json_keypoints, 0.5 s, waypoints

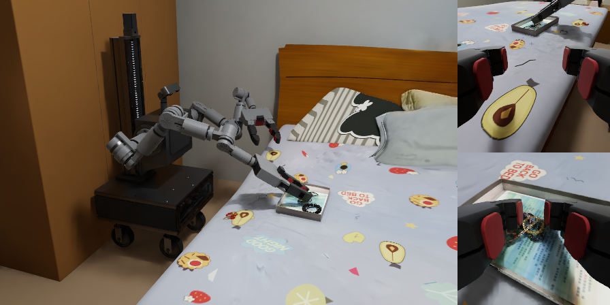R 927 -253 589, 77 34 -54, 40 -92 -1, 56. L 619 211 665, 52 -77 -37, -83 -55 -4, 106. Base. Camera 1164 -1922 1391, -32 88 -34, 94 35 0
{"right": {"points": [834.9, -294.2, 654.3, 911.7, -218.3, 589.6, 942.0, -287.5, 588.6]}, "left": {"points": [555.6, 303.3, 710.1, 565.9, 176.8, 662.6, 671.1, 246.0, 668.2]}, "base": [0.0, 0.0, 0.000]}

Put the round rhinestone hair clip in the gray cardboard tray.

{"right": {"points": [831.8, -295.9, 675.0, 898.2, -196.4, 611.3, 949.2, -311.6, 609.2]}, "left": {"points": [555.2, 303.1, 709.5, 566.1, 176.8, 661.8, 670.9, 246.3, 667.5]}, "base": [0.0, 0.0, -0.001]}
